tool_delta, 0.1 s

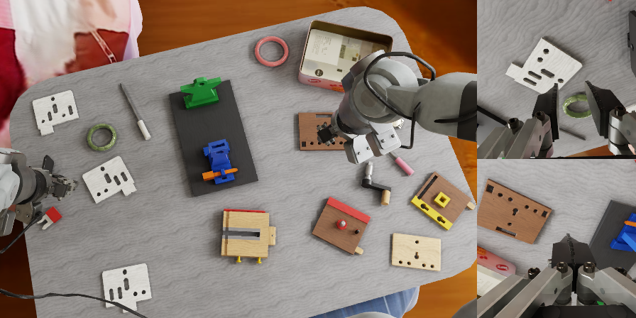R 164 1053 405, -23 96 13, -85 -13 -51, 0. L -352 1123 337, 18 93 32, -93 6 35, 24. Camera 1254, 0 95 33, 100 0 0

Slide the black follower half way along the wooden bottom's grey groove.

R501500499500500500500 L507529490494504490501
